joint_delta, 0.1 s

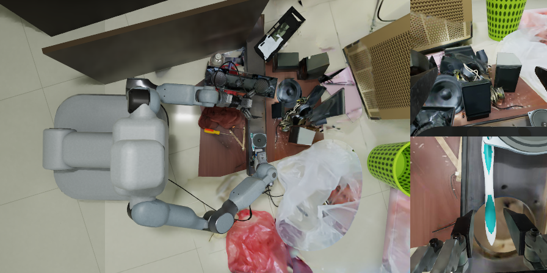R joints 0 75 -61 48 6 -21 -59, 546 -53 115, -3 17 -98, 99 15 0, 35. L joints 77 -77 -32 -115 -11 25 5, 544 221 373, 95 -14 -27, -14 -99 0, 101. Camera 203 107 2017, 3 -2 -100, 100 1 3

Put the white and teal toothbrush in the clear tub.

R494509499485499507504495
